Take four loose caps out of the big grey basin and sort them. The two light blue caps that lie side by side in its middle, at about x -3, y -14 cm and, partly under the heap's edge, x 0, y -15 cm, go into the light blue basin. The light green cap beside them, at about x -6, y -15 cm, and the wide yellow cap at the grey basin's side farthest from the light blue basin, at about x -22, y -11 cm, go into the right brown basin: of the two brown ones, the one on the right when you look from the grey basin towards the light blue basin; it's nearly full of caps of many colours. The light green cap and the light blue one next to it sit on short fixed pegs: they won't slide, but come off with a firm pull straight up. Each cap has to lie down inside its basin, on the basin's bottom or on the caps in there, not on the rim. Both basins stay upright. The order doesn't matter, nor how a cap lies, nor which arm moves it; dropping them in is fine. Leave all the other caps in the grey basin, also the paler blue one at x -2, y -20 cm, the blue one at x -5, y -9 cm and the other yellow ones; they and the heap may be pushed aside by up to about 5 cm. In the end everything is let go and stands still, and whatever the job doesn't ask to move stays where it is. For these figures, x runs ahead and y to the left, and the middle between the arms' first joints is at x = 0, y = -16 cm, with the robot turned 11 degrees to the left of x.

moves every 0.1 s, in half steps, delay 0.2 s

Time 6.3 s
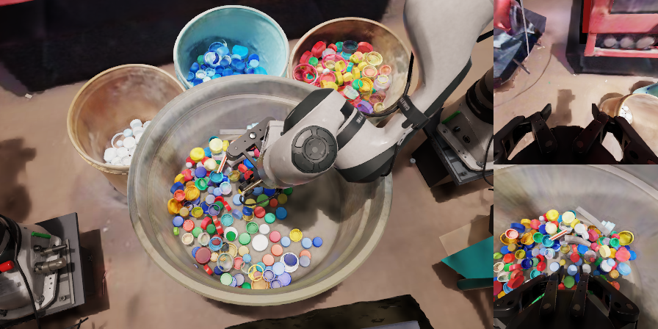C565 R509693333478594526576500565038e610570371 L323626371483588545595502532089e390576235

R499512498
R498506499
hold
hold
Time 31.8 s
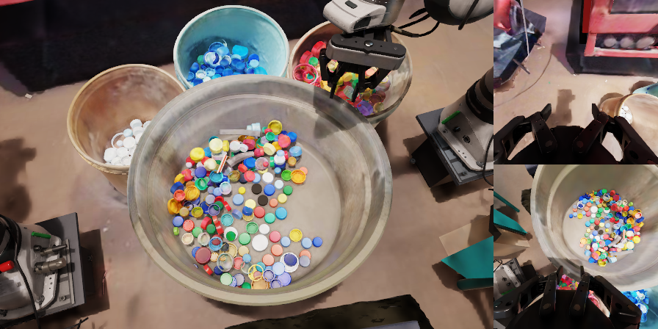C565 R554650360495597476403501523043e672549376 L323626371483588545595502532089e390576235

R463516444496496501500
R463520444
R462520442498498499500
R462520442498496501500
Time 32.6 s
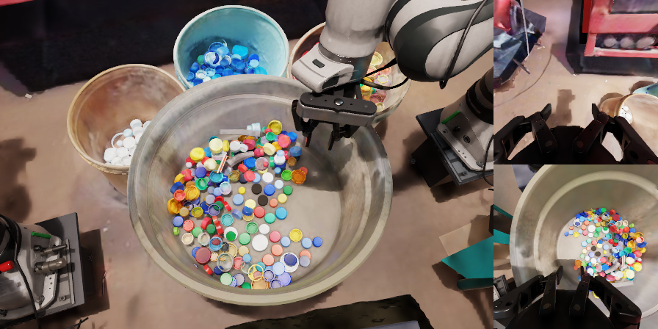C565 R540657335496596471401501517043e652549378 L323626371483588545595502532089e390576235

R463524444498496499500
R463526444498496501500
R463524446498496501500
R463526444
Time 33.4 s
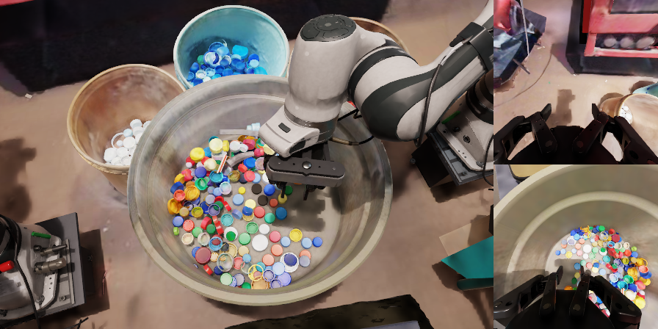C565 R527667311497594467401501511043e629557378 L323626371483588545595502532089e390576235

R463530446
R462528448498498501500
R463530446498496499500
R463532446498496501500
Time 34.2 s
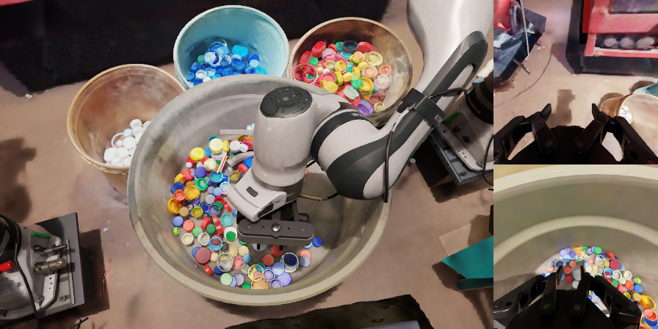C565 R515679287498593463400501506043e608572372 L323626371483588545595502532089e390576235

R476526473
R484524489
R490528497
R491536494
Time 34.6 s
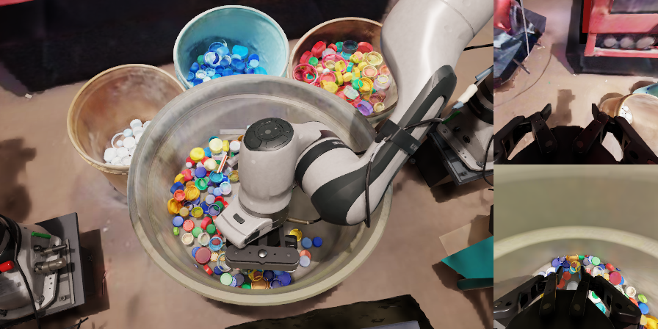C565 R510686279499592462400501505043e602580368 L323626371483588545595502532089e390576235

R489532493
R490520497
R492516498
R492518498
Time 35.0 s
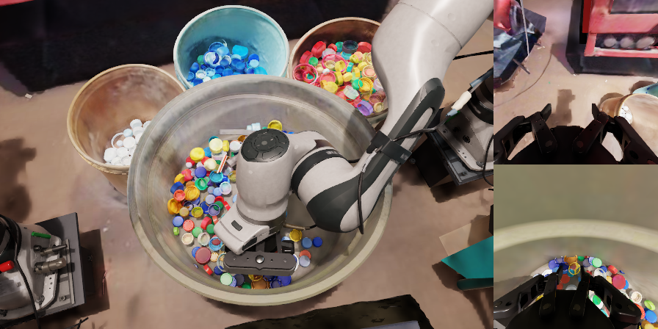C565 R510691278499593462400501505043e599583367 L323626371483588545595502532089e390576235

R492520498
R492518498
R492516498
R494510500
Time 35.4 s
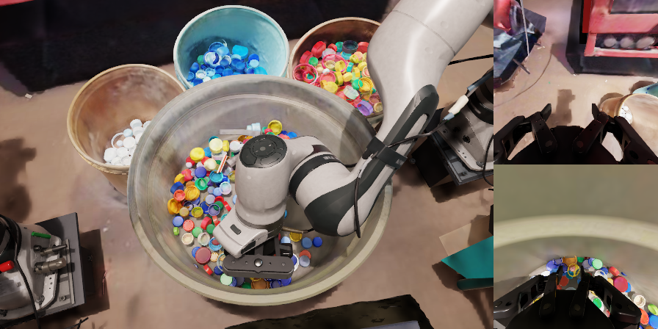C565 R509694277499593462400501505043e598585366 L323626371483588545595502532089e390576235

R495506503
R495502505
R497502503
R497504503
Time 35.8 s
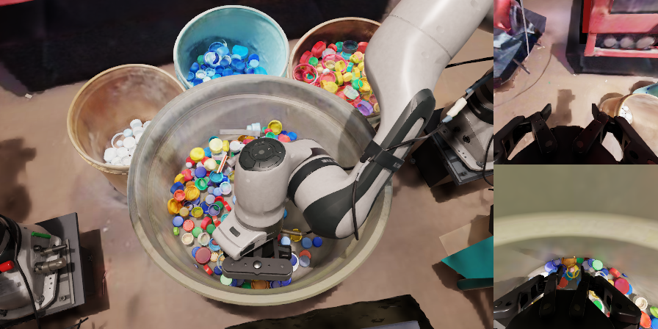C565 R509695276499593462400501505043e598586365 L323626371483588545595502532089e390576235

R497504503
R497504503
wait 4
R501518498
R501532498
R501536498
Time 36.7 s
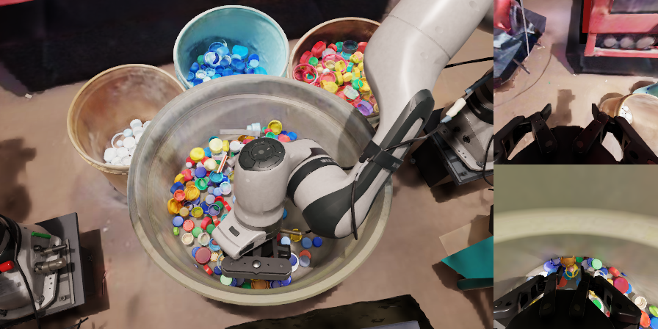C565 R508696277499593463400501505043e597587365 L323626371483588545595502532089e390576235

R499520498
R498512499
R500514500
R500520500
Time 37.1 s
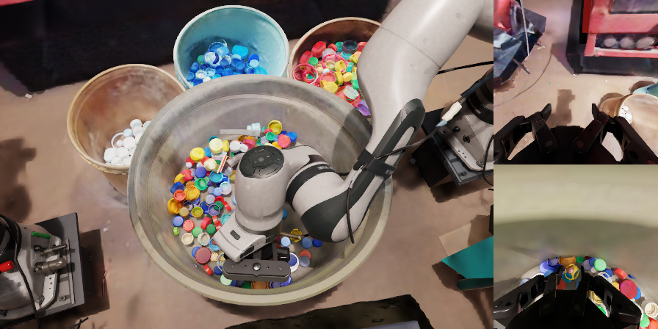C565 R508702276499593462400501505043e596590365 L323626371483588545595502532089e390576235

R498514499
R498510499
R500510500
R500510500
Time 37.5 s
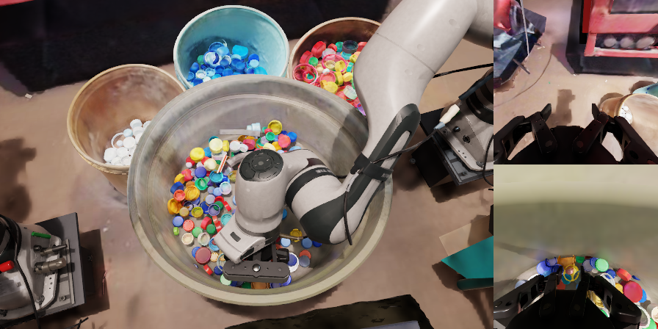C565 R508705276499593463400501505043e595591365 L323626371483588545595502532089e390576235

R500508500
R500506500500500500470
R500506500500500500471
R500506500500500500473
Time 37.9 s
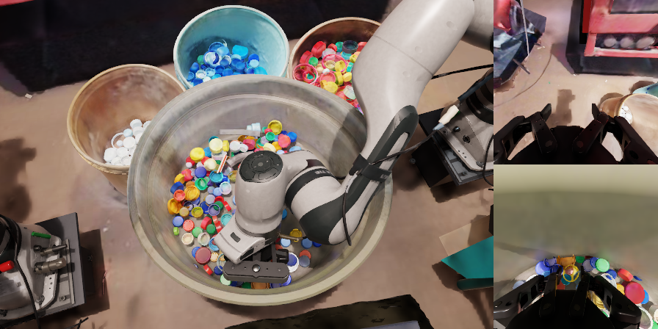C565 R508706276499593462400501505042e595592364 L323626371483588545595502532089e390576235

R500504500499500502478
R500504500499500502478
R500504500500500500478
R502504501
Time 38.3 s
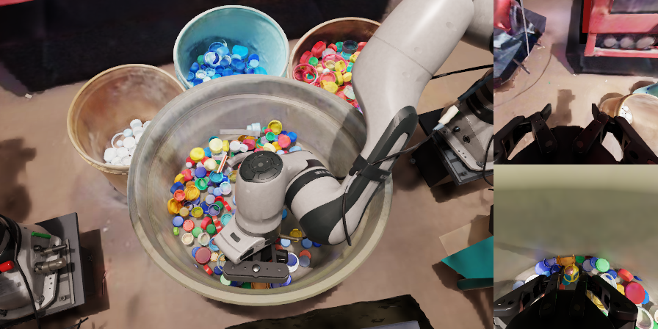C565 R508706276499593462400501505036e595592364 L323626371483588545595502532089e390576235

R502504501
R502504501
R502504501
R502504501
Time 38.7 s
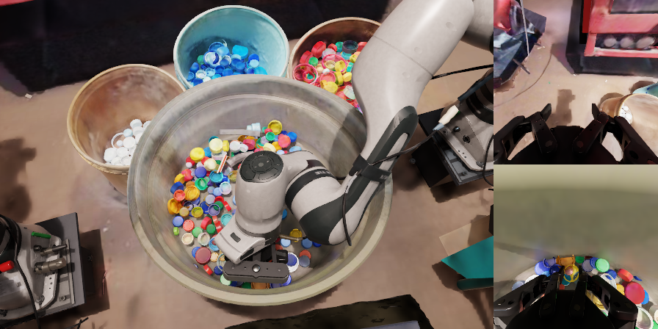C565 R508706276499593462400501505036e595592365 L323626371483588545595502532089e390576235

R502504501
R502504501
R502504501
R502504501
R502498501
R502492501
R502476501
R502460501
R506426510
R511406520
R525408546
R535424563
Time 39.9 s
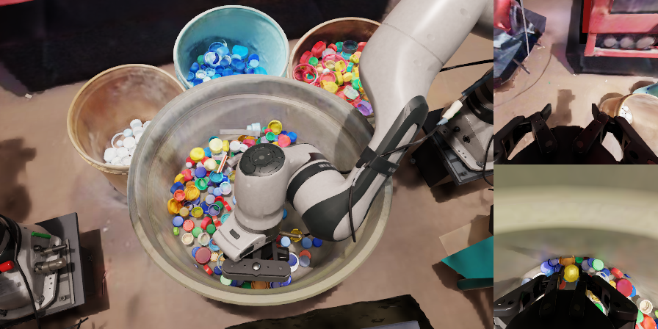C565 R508697277498593463400500505036e597587366 L323626371483588545595502532089e390576235

R537450568500504500490
R531458560500508500490
R531466548502508499490
R529466552502510499490
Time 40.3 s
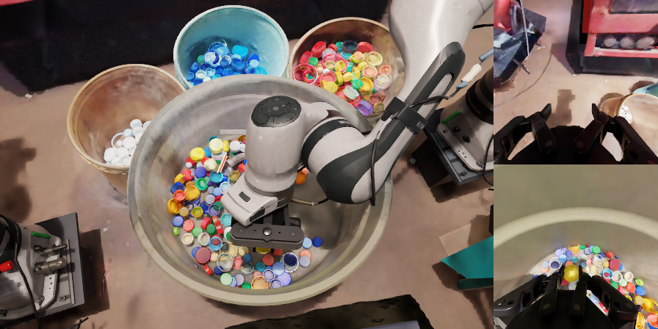C565 R513683289498593463400501507036e606574374 L323626371483588545595502532089e390576235

R530464556502512499490
R532466556502512499490
R531470554502512499490
R530472556502512499490
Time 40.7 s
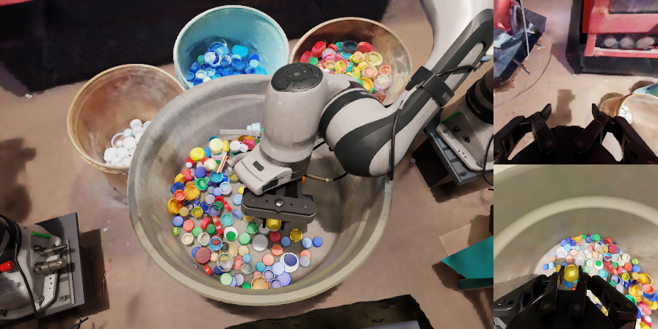C565 R518676301496594466401501515036e615565378 L323626371483588545595502532089e390576235

R530470556502512499490
R532470556502512499490
R533470555501512496490
R530474556503512497490
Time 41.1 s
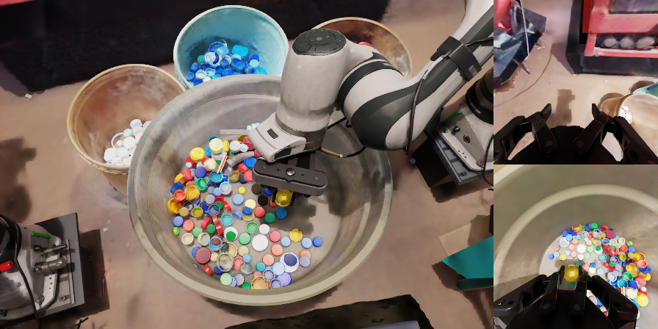C565 R523670312494595468403502524036e626558380 L323626371483588545595502532089e390576235

R530472556502510499490
R532474556502512499490
R532474558502512499490
R530474558502510499490
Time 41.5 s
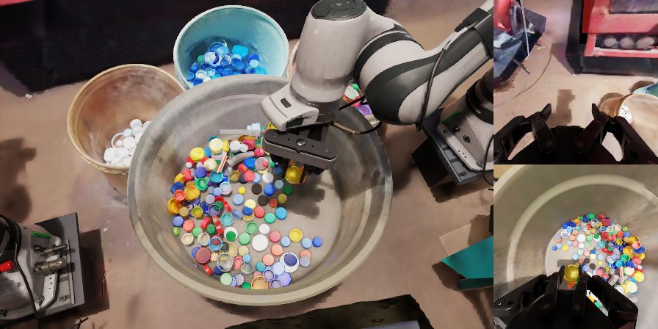C565 R529665324492595470406503533036e637553380 L323626371483588545595502532089e390576235

R532476558502512499490
R532476558502512499490
R532476556502510499490
R532478556503512497490
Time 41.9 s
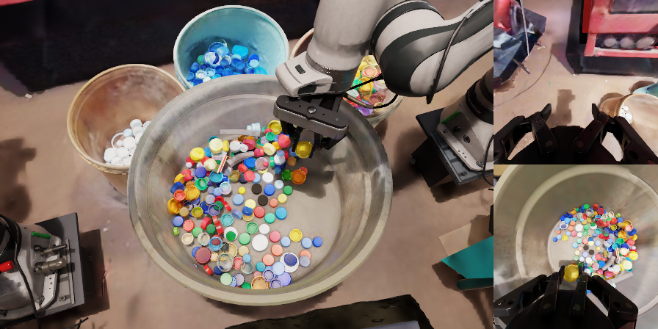C565 R534660336491596473409503542036e648550378 L323626371483588545595502532089e390576235

R530480558503512497490
R532480558502512499490
R532478558502512499490
R532480558502512499490
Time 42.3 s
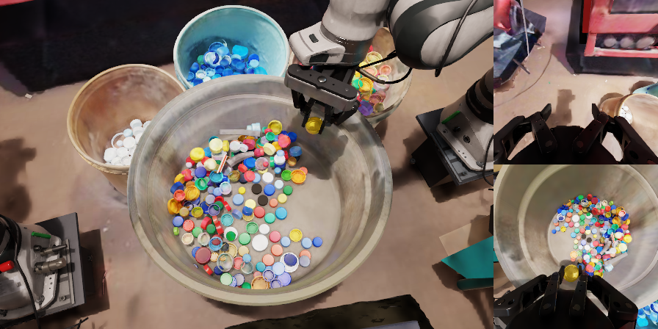C565 R540656348490597476413503549036e658549377 L323626371483588545595502532089e390576235

R530482556502510499490
R534486559502512499490
R534486559502512499490
R532484558503512497490
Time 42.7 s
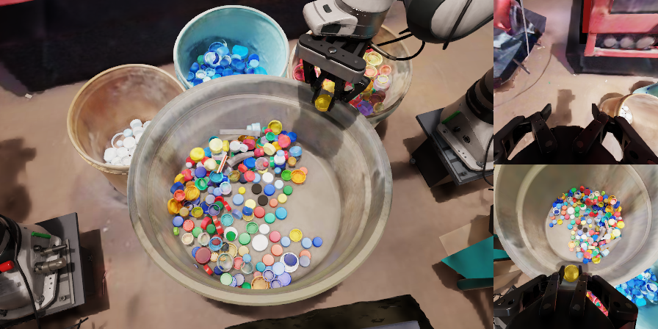C565 R545652361489597479418503557036e667549375 L323626371483588545595502532089e390576235

R531488562503512497490
R531490562503512497490
R533492561504512499490
R535494561504512499490
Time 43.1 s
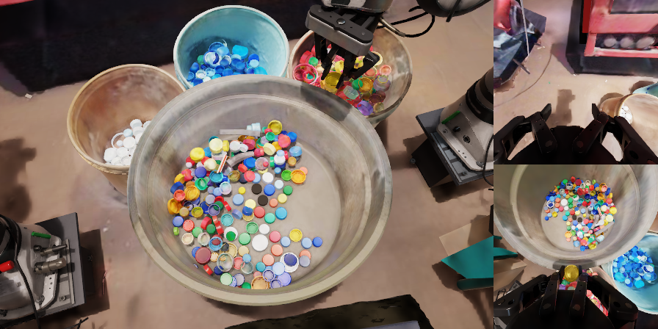C565 R551649374488598481424503564036e673549374 L323626371483588545595502532089e390576235

R533496561502512499490
R532502558503510497490
R531506560503510497490
R531506560502512499490
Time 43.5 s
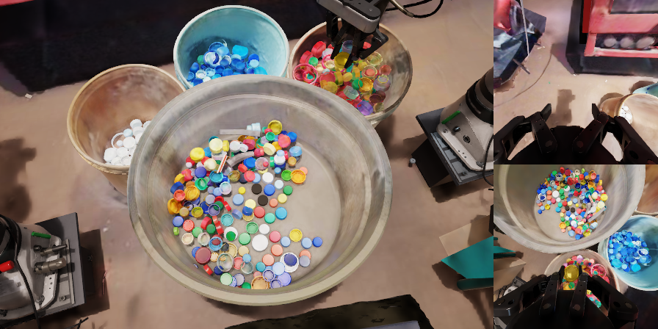C565 R557648386488598485430502571036e679550372 L323626371483588545595502532089e390576235

R532514558504512499490
R530522556504512499490
R529528554504512499490
R524536550502512499490
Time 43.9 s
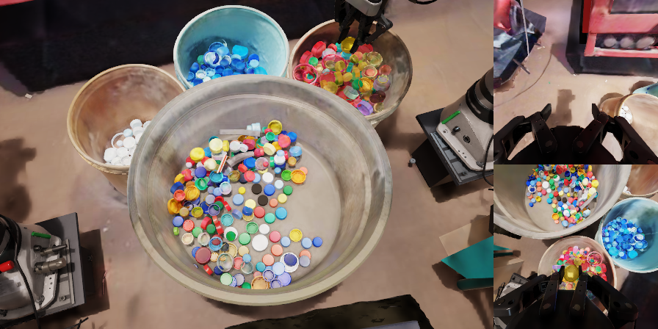C565 R562650399488599488436502577036e680551372 L323626371483588545595502532089e390576235

R522548541502512499490
R519554536504512499490
R514558531504508499490
R512560524
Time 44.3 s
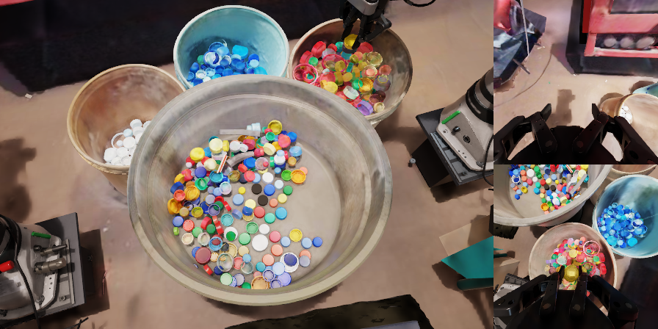C565 R567659409488599491443501582036e679550372 L323626371483588545595502532089e390576235

R511562522
R509554521
R506540514
R506532510
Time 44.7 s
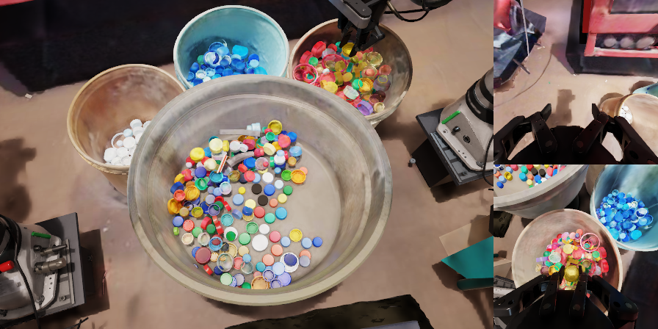C565 R569671414489599492445500584036e673549376 L323626371483588545595502532089e390576235

R504528507
R505522505
R503518503
R503514503
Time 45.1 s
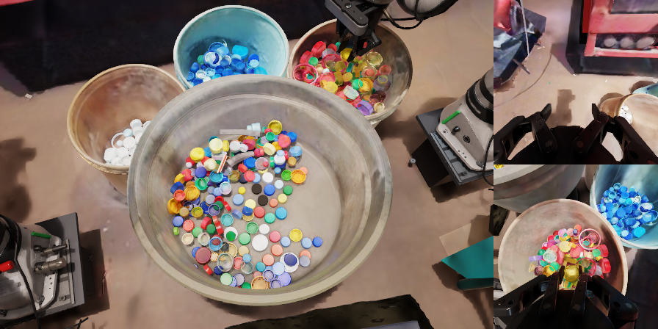C565 R570678416489599493445500584036e669548378 L323626371483588545595502532089e390576235

R502512501
R502512501500502500525
R502514499500502500525
R501512498500500500525
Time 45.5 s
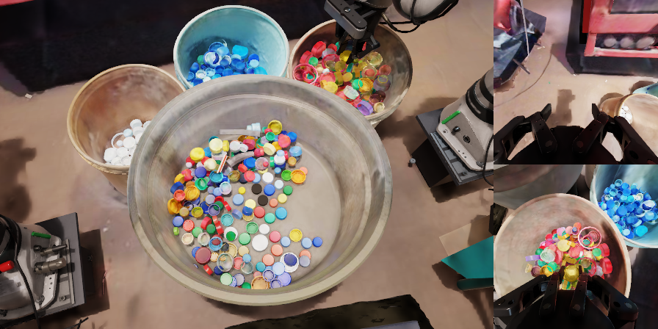C565 R571681417489599493445500584036e667548380 L323626371483588545595502532089e390576235

R501508498499500502517
R500502500499500502508
hold
hold
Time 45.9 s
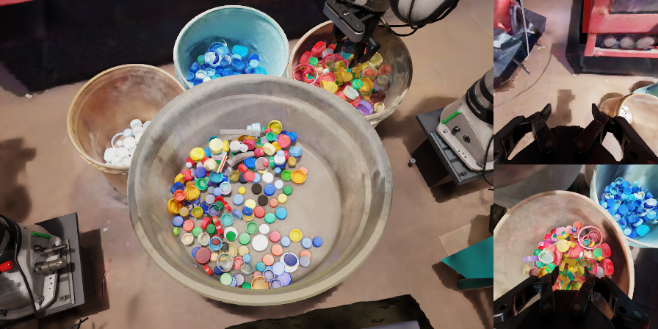C565 R570683417488599493446500584060e665548381 L323626371483588545595502532089e390576235

hold
hold
hold
hold
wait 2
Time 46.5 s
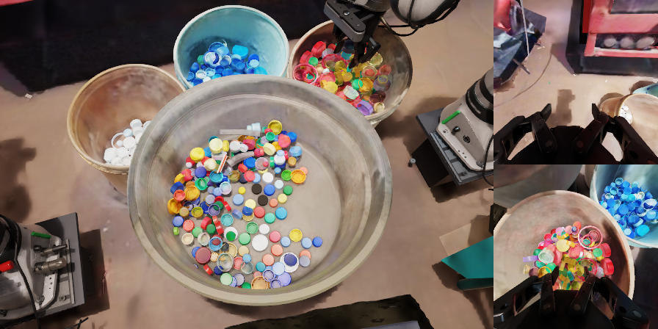C565 R571683417488599492446500584060e666548380 L323626371483588545595502532089e390576235

hold
R492456490500510500500
R485414479499518502500
R481388470499520502500
R485400473500522500500
R474416468500522500500
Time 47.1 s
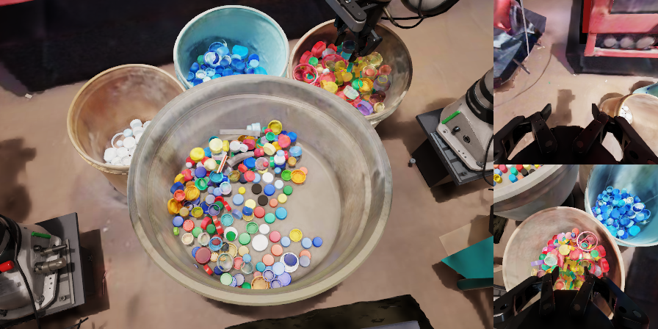C565 R568671414486599493453499588060e673549376 L323626371483588545595502532089e390576235

R464416457500520500500
R460440448500518500500
R462466450500516500500
R461482454500514500500
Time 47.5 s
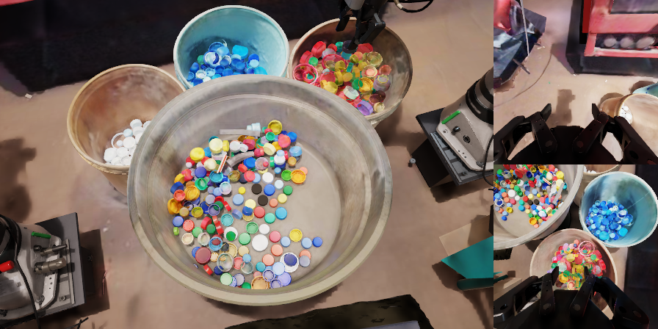C565 R562653406483598495467499594060e681551371 L323626371483588545595502532089e390576235

R457486451502514501500
R454488448501516502500
R455496446500516500500
R454502450500514500500
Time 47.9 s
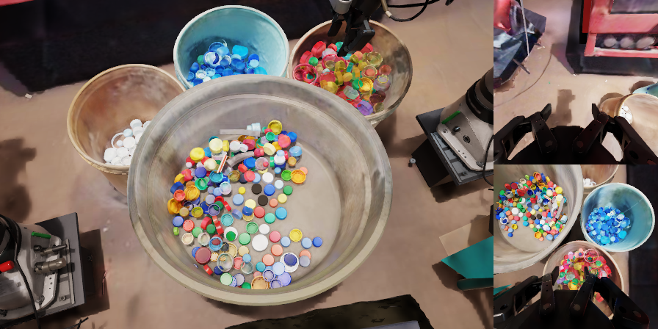C565 R554648395482598497477499597060e678551370 L323626371483588545595502532089e390576235

R454506450500514500500
R454508450501516502500
R455512451501516502500
R455516451502514501500
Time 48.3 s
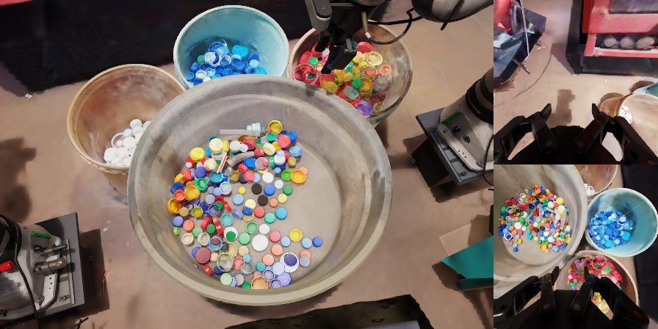C565 R544648383480598498488500599060e672550371 L323626371483588545595502532089e390576235

R455518452502514501500
R455522452501516502500
R455526452501516502500
R456530455502514501500
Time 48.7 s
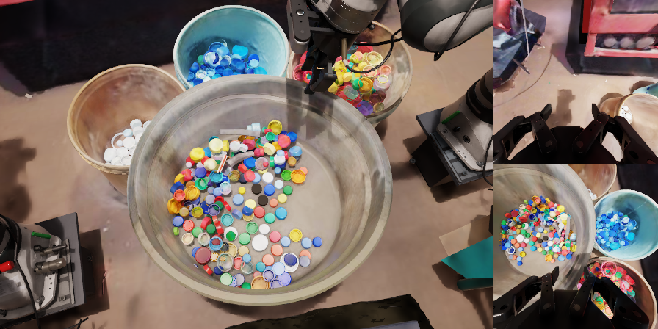C565 R536652372479598500499499600060e663549373 L323626371483588545595502532089e390576235

R456532457502514501500
R456534457499516502500
R458536455499514502500
R460538458501514502500
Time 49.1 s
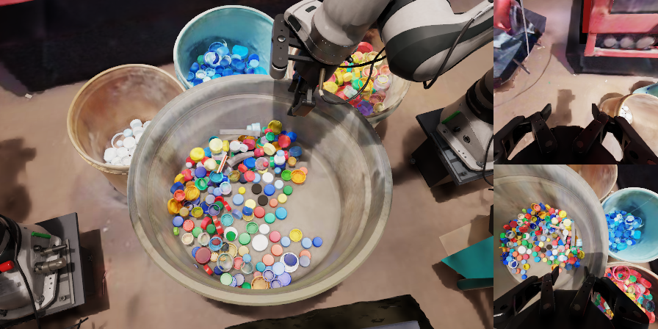C565 R528658362478598503509499600060e652550377 L323626371483588545595502532089e390576235

R459540460501516502500
R460544458501514502500
R461544460501514502500
R461544462501516502500
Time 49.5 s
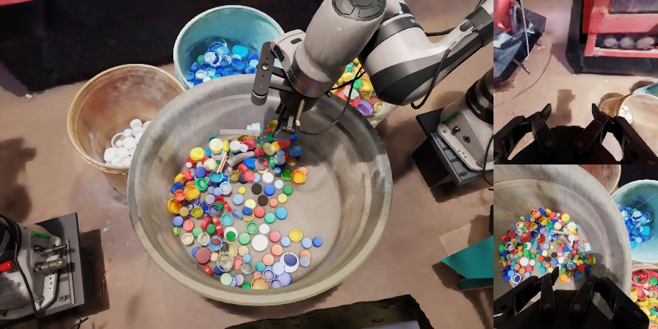C565 R520666353477597505520500598060e638553383 L323626371483588545595502532089e390576235

R463544461501516502500
R464548463501514502500
R465552470501514502500
R470550473501514502500
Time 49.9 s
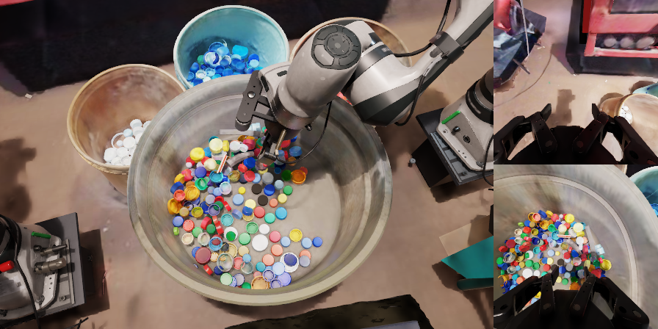C565 R513676344477597507530500595060e624559386 L323626371483588545595502532089e390576235

R478530484501508502500
R486524492
R490526497
R491534495
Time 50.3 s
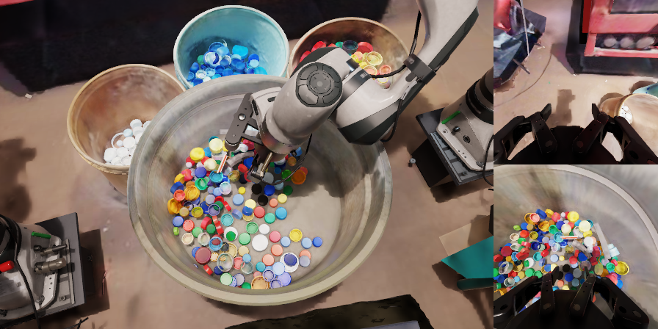C565 R509685339476597509536500593060e615565386 L323626371483588545595502532089e390576235

R489528495
R490516497
R493514496
R495516496
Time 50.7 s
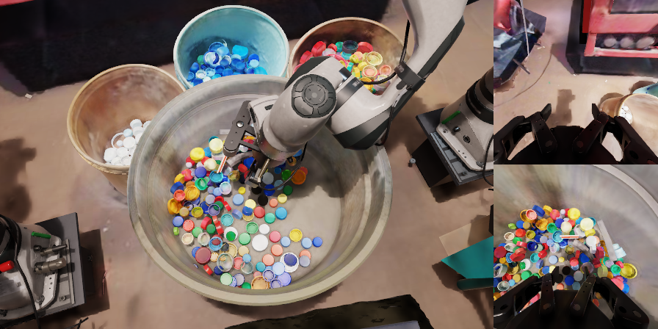C565 R508690338476597509536500593060e611568385 L323626371483588545595502532089e390576235

R492516498
R492516498
R492512498
R494506500
